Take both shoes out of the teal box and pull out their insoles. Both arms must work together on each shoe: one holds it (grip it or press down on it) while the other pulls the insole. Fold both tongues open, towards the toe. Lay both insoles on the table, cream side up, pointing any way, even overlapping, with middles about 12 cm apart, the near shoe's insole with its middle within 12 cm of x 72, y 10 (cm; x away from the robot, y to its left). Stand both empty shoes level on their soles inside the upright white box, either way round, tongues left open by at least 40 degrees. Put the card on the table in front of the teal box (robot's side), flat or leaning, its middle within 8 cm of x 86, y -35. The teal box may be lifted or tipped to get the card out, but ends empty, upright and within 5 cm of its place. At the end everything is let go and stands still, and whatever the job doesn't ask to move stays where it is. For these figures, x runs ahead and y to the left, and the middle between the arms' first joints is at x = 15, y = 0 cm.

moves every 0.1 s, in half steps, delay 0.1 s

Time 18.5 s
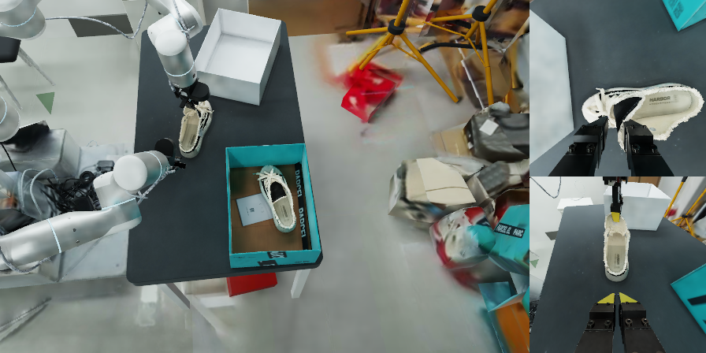C563 R421821433512581557598500480002e319743320 L433820494504600509463510408018e369714589

L499500510494498502485
L498502498498500500495
L498502498500500500495
L498502498500500500495
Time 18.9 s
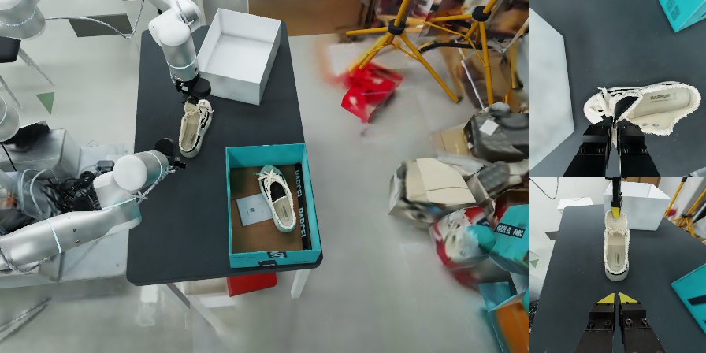C563 R421821433512581557598500480002e320743321 L433819496502600505462506408006e366715593

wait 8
R505504516e520500503
R519512559496500502500e575500512
R528522610492498504500e639498529
R531524646490492501500e674496549
R521522645490490499500e663494558
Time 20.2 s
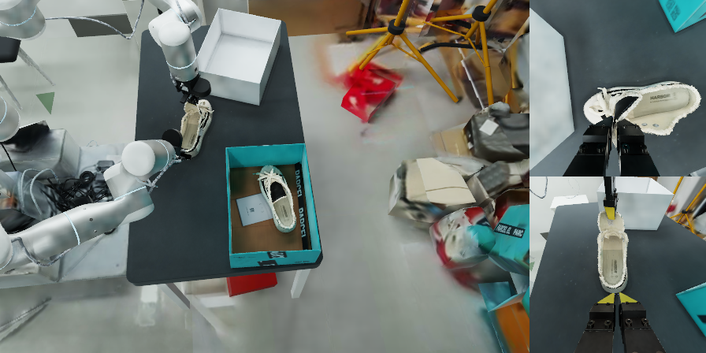C563 R426824447512583555597501478002e334743324 L433819496502600505462506408006e366715593

R511514605494492498500e612494548
R504508548e551496525
R502508508
R502504496
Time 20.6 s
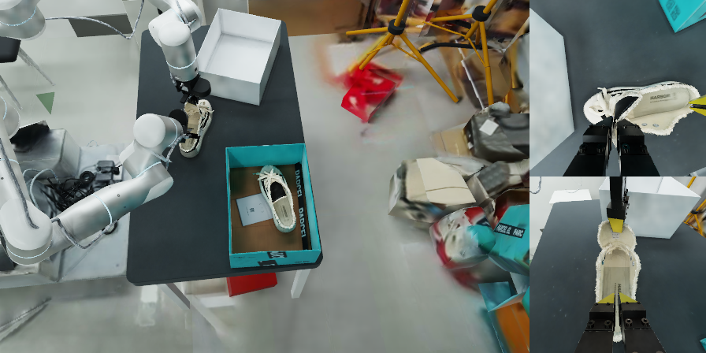C563 R428826464510585552598500482002e354742331 L433819496502600505462506408006e366715593

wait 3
R500506500
R500510502
R502520508
R501526512
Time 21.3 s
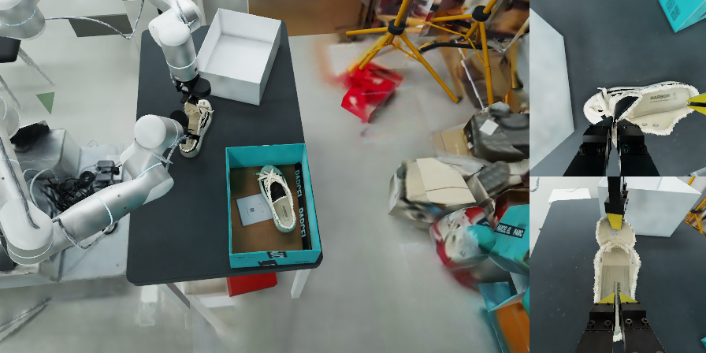C563 R428828464510585552598500481002e355743332 L433819496502600505462506408006e366715593

R501530514
R501530512
R501528512
R501528512
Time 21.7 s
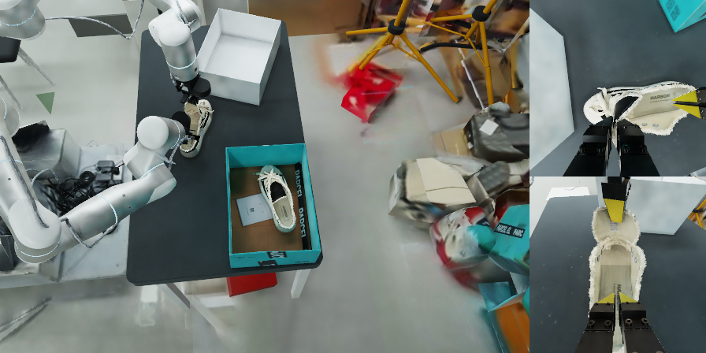C563 R429833466510585552598500481002e357746334 L433819496502600505462506408006e366715593

R501526512
R501524512
R500514506500500500540
R500506502500500500540
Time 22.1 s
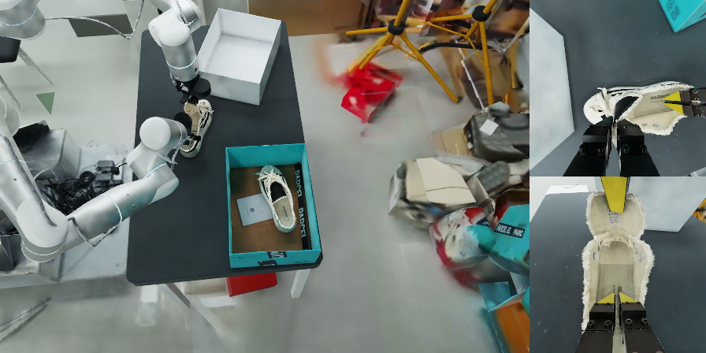C563 R429837469510585552598500481009e359749335 L433819496502600505462506408006e366715593

R500502500500500500540
R500502500500500500537
R500500500500500500526
R498500500500500500512
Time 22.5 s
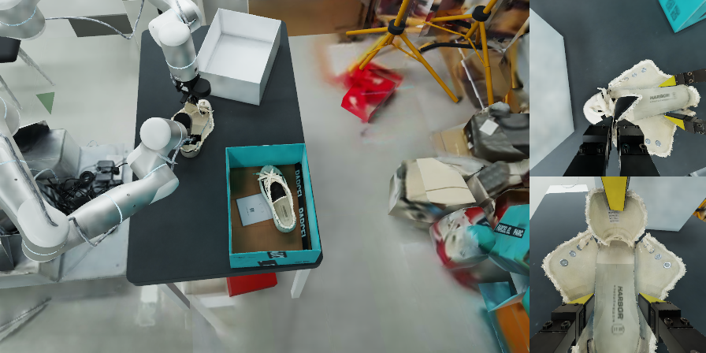C563 R429838469510585552598500481069e360749335 L433819496502600505462506408006e366715593

hold
hold
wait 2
R500504502
R500508502
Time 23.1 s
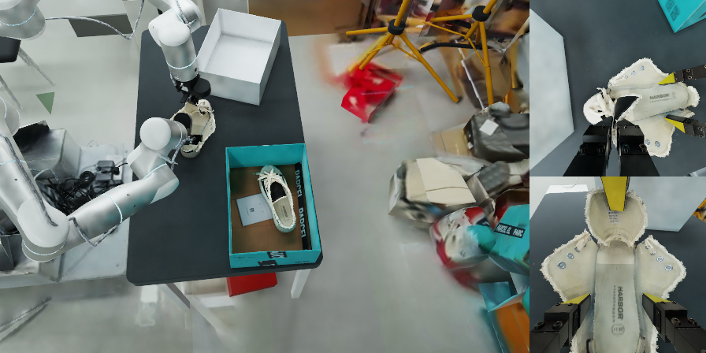C563 R429838469510585552598499481071e360750336 L433819496502600505462505408006e366716593

R500516504
R500522504
R500524504
R500522502
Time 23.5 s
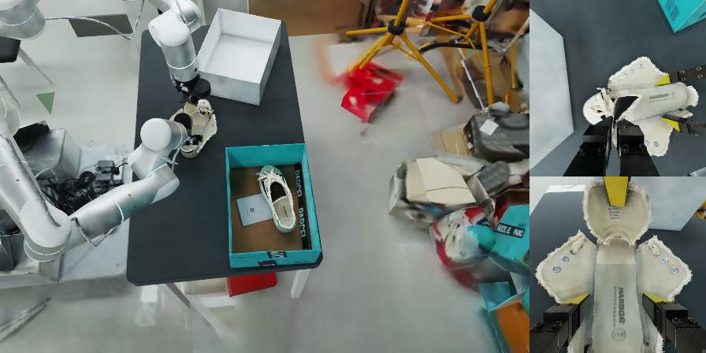C563 R429840470511584553598499481071e360752336 L433819496502600505462505408006e366716593

R500516500
R500510498
R500506498498500502460
R500506496498500502460
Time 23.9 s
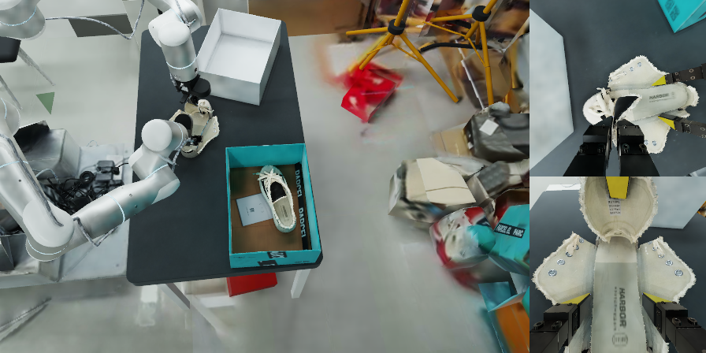C563 R429842471510584553598500481065e361753337 L433819496502600505462505408006e366716593

R502504496498500500460
R502504496500500500460
R500504496500500500460
R500504496498500500460
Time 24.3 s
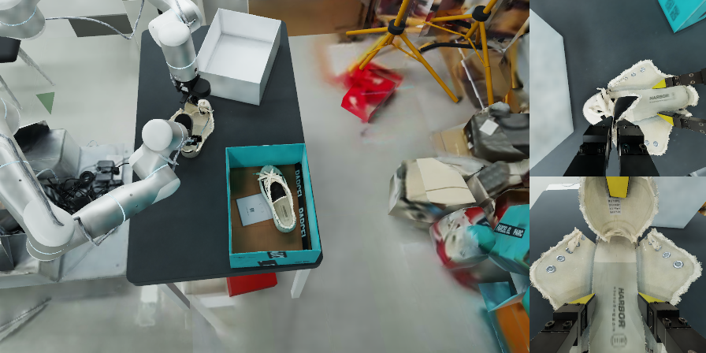C563 R429842471510585552598500481057e361752337 L433819496502600505462505408006e366716593

R500496498
R502488498
R502472500
R502458502498500502490
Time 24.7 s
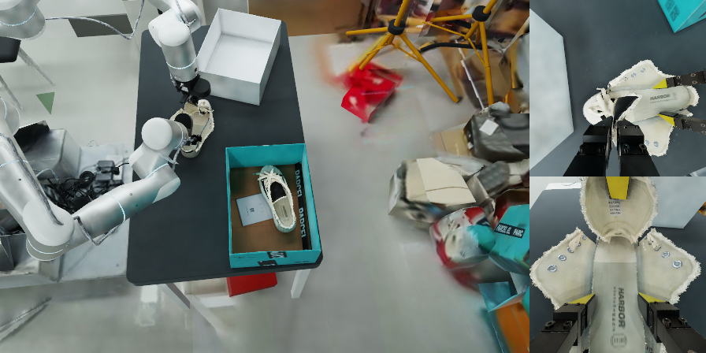C563 R429841470510585552598500481057e361751337 L433819496502600505462505408006e366716593

R500452494496500502490
R501452488494500500490
R497454474494500500490
R494456460494498500490
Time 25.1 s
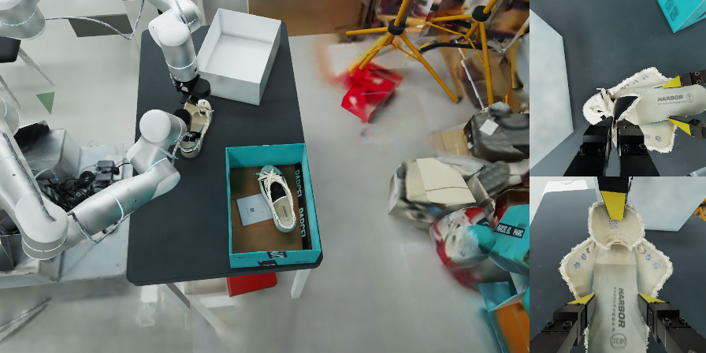C563 R428833468509587548598501481057e361743335 L433819496503600505462505408006e366716593

R491456443
R491450437498502500490
R489448431
R492446429
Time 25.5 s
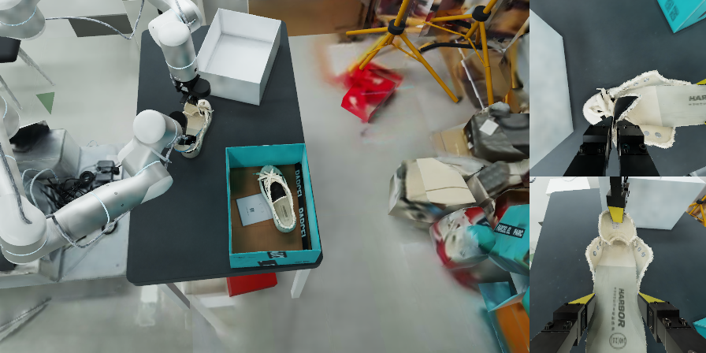C563 R426825457508588546598501482057e353734330 L433819496503600505462505408006e366716593

R492446427498502498490
R492446427
R490446429
R490446427
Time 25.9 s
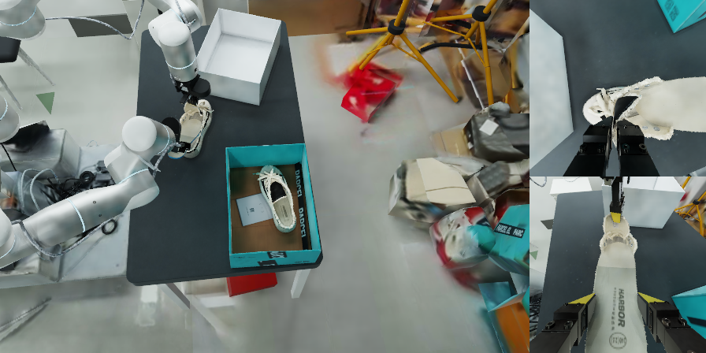C563 R424815443508589545598500482056e339726324 L433819496503600505462505408006e366716593

R491452435
R493456444
R496474468
R501488488
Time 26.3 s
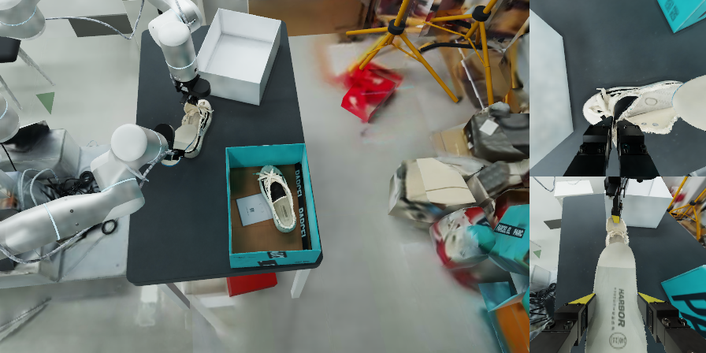C563 R422807432509589545598500481056e326721322 L433819496503600505462505408006e366716593

hold
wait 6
L500488502
L500476502
L500446500
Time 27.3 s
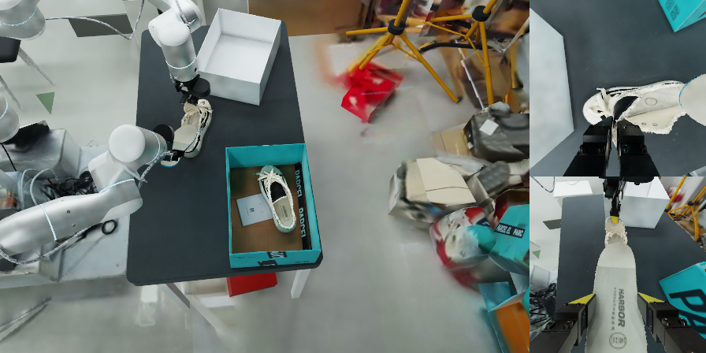C563 R422806431509589545598500481056e325720321 L433819496502600505462506408006e365715593

L504420494
L509396490
L510386493
L512378493
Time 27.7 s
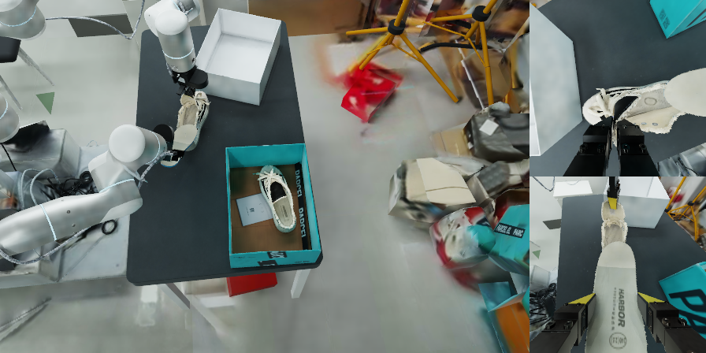C563 R422806431509589545598500481056e325720321 L432806497500600506463506407006e363711594

L510378493
L518384503
L527392515
L542414532
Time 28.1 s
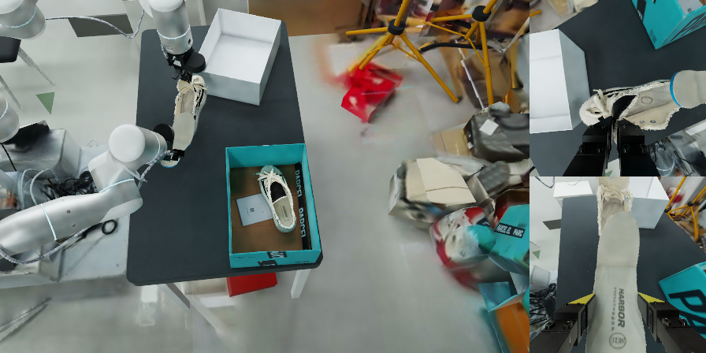C563 R422806431509589545598500481057e325720321 L432786498500600506462506408007e360706595

L550432545
L532460532
L517478511
L504490498
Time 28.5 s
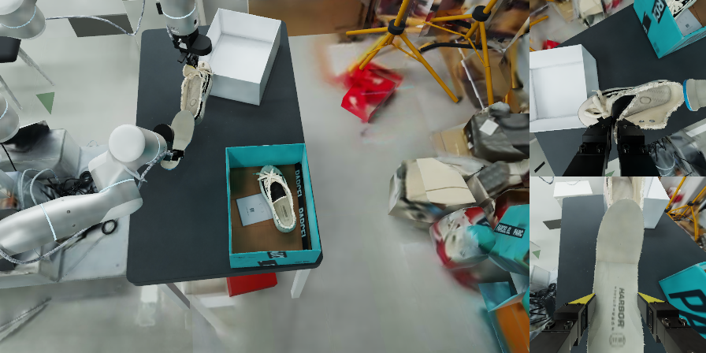C563 R422806431509589545598500481056e325720321 L438776505502600505463506407006e358704596

L502492496
L502492496
L502492496
L502492496
L502494496
L502496498
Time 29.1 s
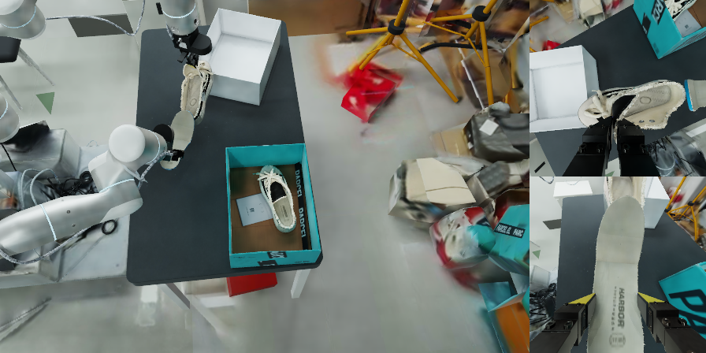C563 R422806431509589545598500481056e325720321 L439775504502600505462506407006e358703596

hold
hold
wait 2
L512500507500502500495e500502500
L541496526e504504498
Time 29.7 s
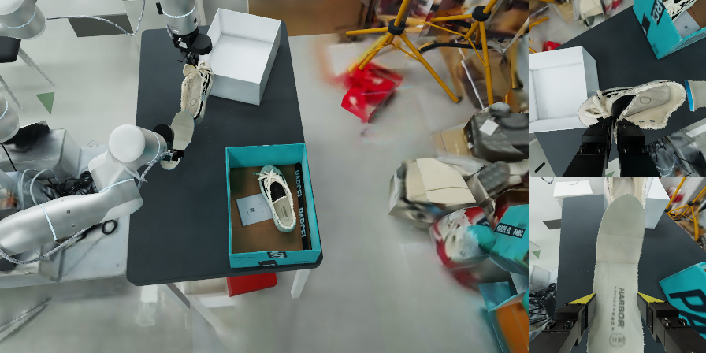C563 R422806431509589545598500481056e325720321 L439775504502600505462505408006e358703596

L579494554498502500495e508506496
L614494586496500498495e510508495
L636498619496498498495e512510493
L643500647e516514491
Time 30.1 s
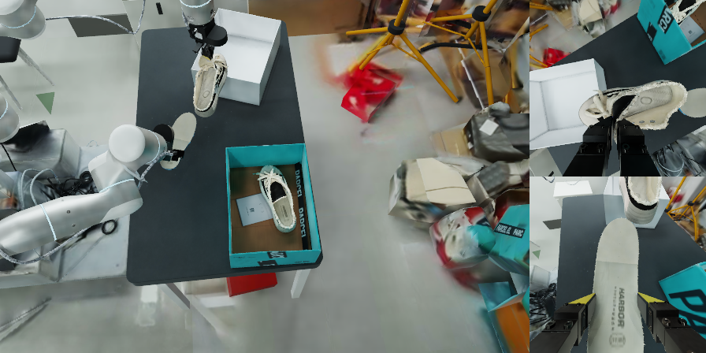C563 R422806431509589545598500481056e325720321 L455773516503600504456505410006e360704595

L640504669498496500495e521516489
L625508683e521514489
L603512685500494500495e519514489
L581512678502496500495e517514489
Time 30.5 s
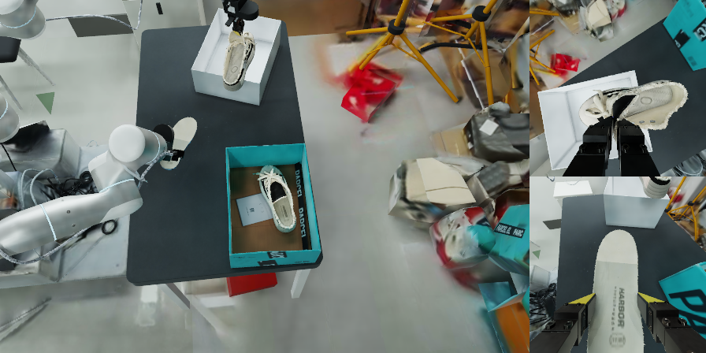C563 R422806431509589545598500481056e325720321 L480774547504600503454505412006e363706593

L558512655e516512491
L538512622500496502495e512510491
L520512577e508508494
L506510532e504506498
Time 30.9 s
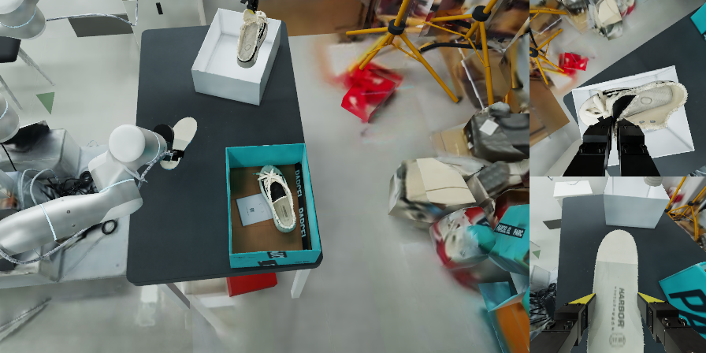C563 R422806431509589545598500481056e325720321 L491775574503600505454506412006e365707591

L500508506
L498506500
L498506500
L498506502
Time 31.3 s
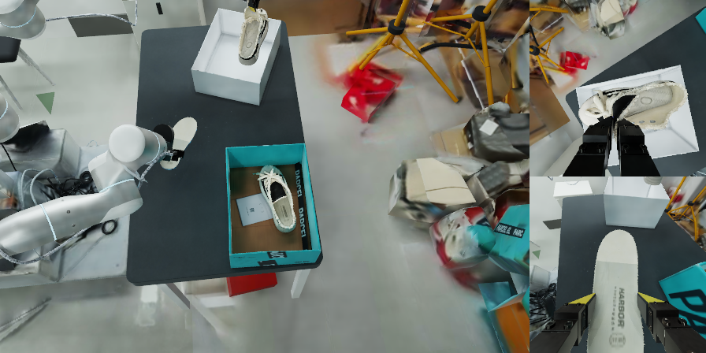C563 R422806431509589545598500481056e325720321 L491775577503600504454505411006e366708591

L498504502
hold
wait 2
L502552506e502522504
L503656512e507570512
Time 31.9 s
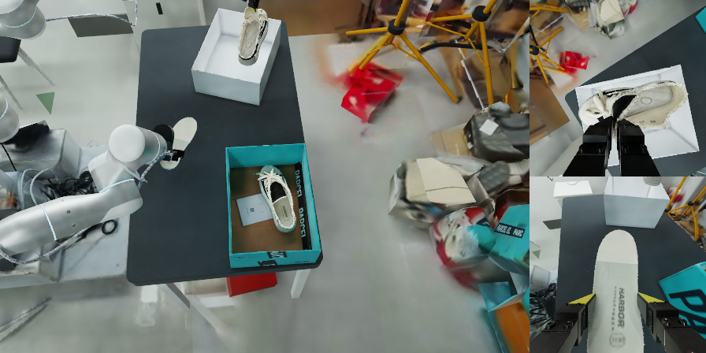C563 R422806431509589545598500481056e325720321 L492776577504600504454505411006e366710591

L494744506e509606512
L480720495504500506495e512592505
L480614493504502506495e508544498
L494528496
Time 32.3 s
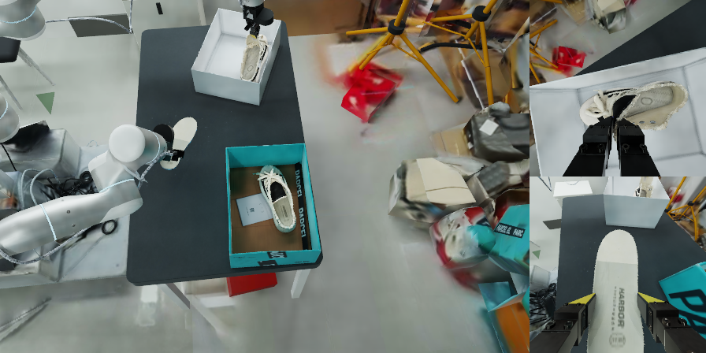C563 R422806431509589545598500481056e325720321 L491812578503600505454506411006e367724594

hold
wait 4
R493522516502498502490e512516501
R473572561510490503490e534564502
R438626623518482503490e560620509
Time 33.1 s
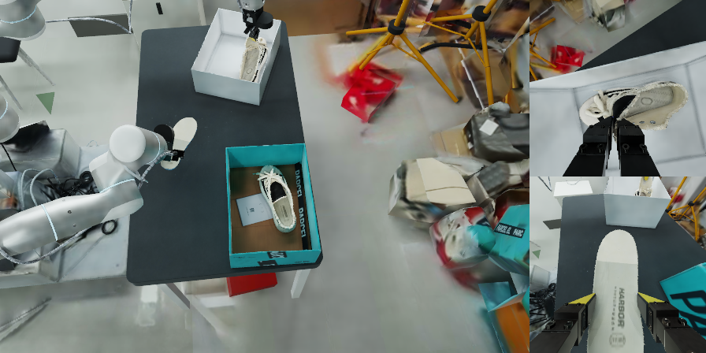C563 R421809433509588546598499482056e327724322 L491814577503600505454506411006e367725593

R395652675524474505490e577658524
R368638700526468503490e580660540
R370602684524470501490e570636548
R402562623516478503490e546588538
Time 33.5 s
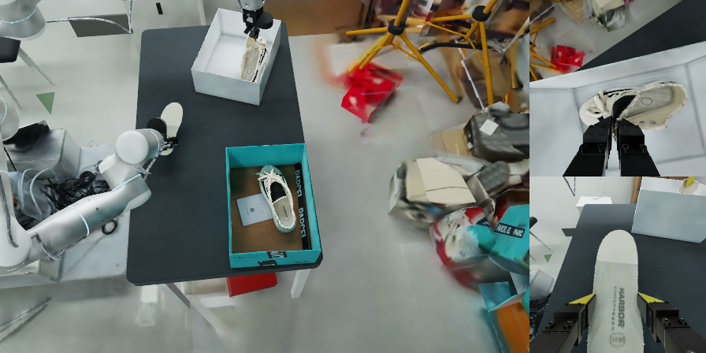C563 R404833466501579561600499499056e339750326 L491814577503600505454506411006e367725593

R451528552506490502490e521536519
R490510509
hold
hold
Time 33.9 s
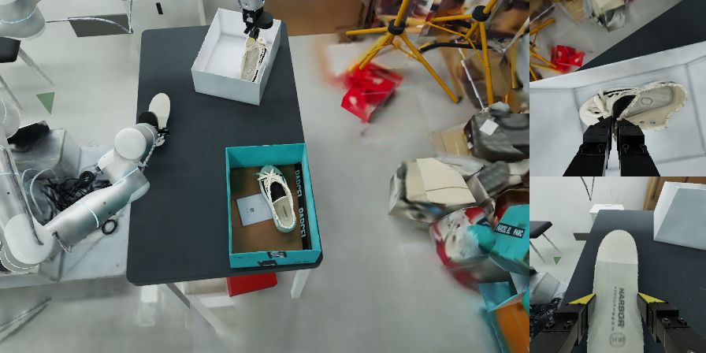C563 R395839477496576564600500506056e344760330 L491814577503600505454506411006e367725593

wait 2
R500504500 L500504500
R500508500 L500508500
R500516502 L500516500
R502522502 L500522500
R500526500 L498524500
R500526500 L498524498500498502495
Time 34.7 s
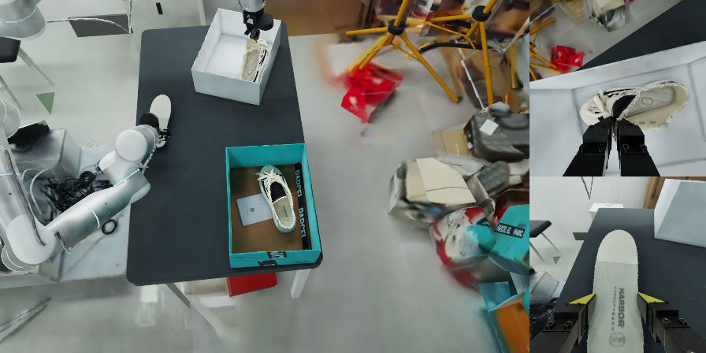C563 R395842477496576564600500506056e344762331 L492816577503600505454506411006e368726593

R500518500 L498516498
R500508500 L498510500
R500504498498500500529 L498506500500500500520
R500504498498500500529 L498504500500500500520
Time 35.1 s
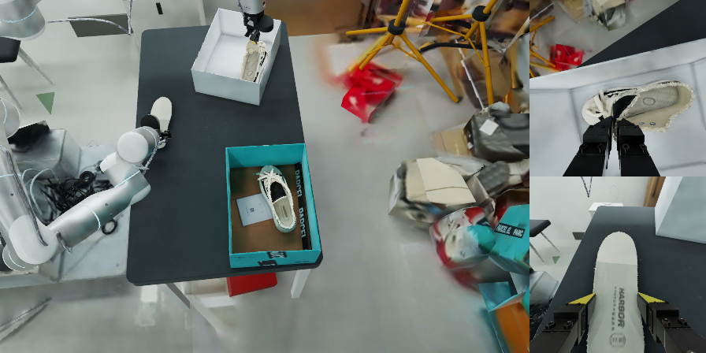C563 R395844477496576564600500506058e343763331 L492818577503600505455505411008e368727593

R500502498500500500524 L496504500500500500515
R500502498500500500505 L496504500
L496504500
L498504500
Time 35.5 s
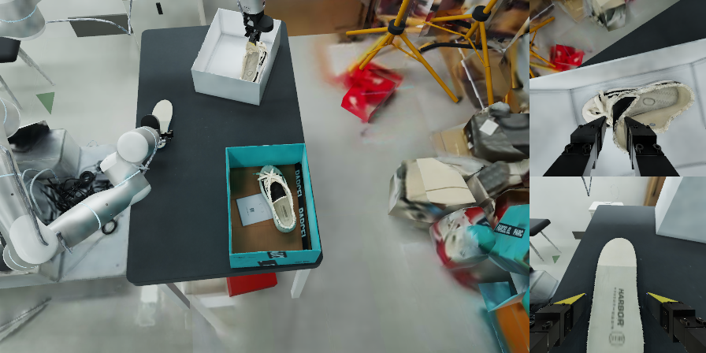C563 R395845477496577564600500506084e344762331 L492818577503600505454506411025e368727593

L498504500
R500478500 L498492500
R500456500 L496480500
R504418500 L496458500
R508396500 L498444500
R541400482494496496500 L498436500
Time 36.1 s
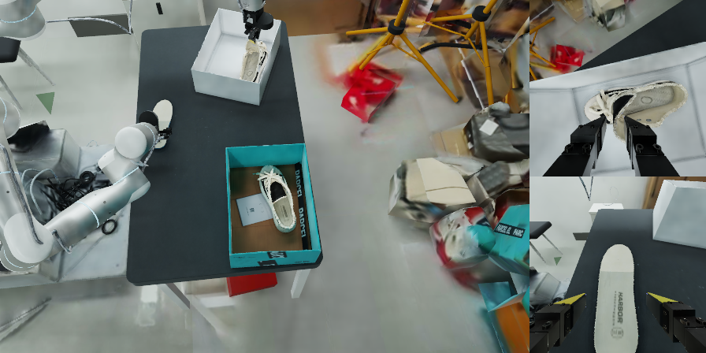C563 R395833476496577564600501505084e345754329 L491811577503600505454505411025e367724593

R570416464490494495500 L496434498
R595422453488494493500 L477432487
R599426449486496493500 L459432474
R601428447486496493500 L440432461500502500507
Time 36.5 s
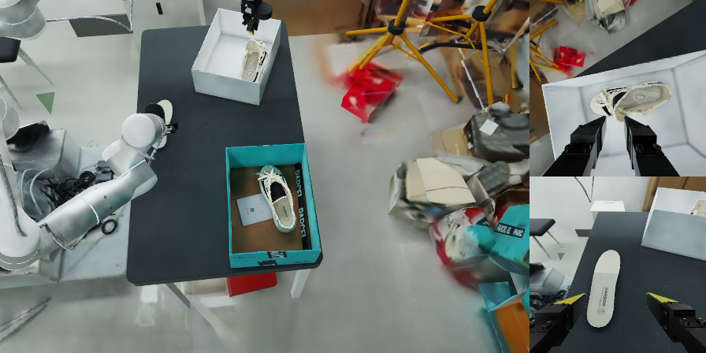C563 R407820468494581558600501509084e348741328 L489800575503600504455505411025e364718595

R601428447486496493500 L430432454500502500507
R603430447486498493500 L426432452500502500507
R603430449486496493500 L424432452
R601430449486496493500 L424432454502504500506
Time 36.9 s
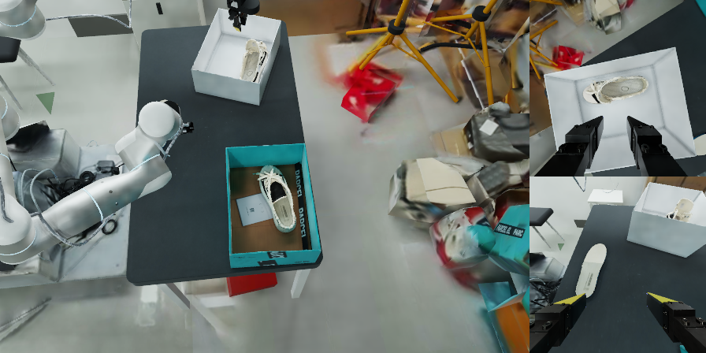C563 R424808457493587549599500513084e352728330 L476787567502600504456504410033e355710600

R603428447486498493500 L424432454502504500505
R601428447486498493500 L426432452502502500506
R601428447486496493500 L426432452
R593436453488496495500 L434440459502502498505
